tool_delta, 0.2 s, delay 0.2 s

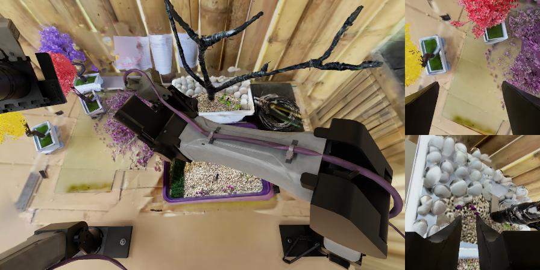R -35 412 296, 18 32 93, 75 -66 8, 18. L -379 328 245, -37 70 61, 92 19 35, 77. Camera 547, -1 91 42, 100 1 0

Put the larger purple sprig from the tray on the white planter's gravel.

R509512471501499502513 L464483549535519481495
